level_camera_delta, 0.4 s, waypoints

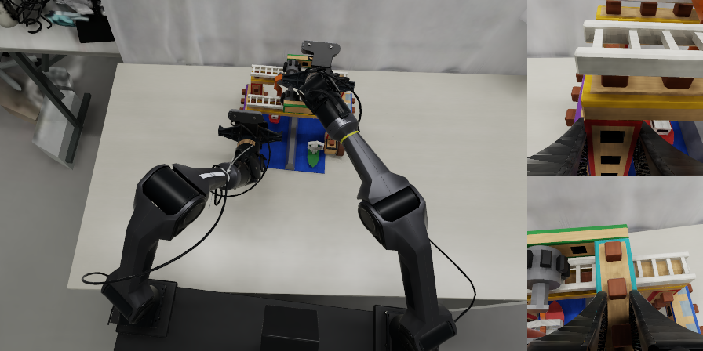R 147 729 575, 14 71 69, 99 -4 -16, 15. L -13 840 531, 8 40 91, 100 1 -9, 31. Camera 950, 2 92 39, 100 -2 0

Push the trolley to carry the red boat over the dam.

R466500493500493504499 L500500500500500500469
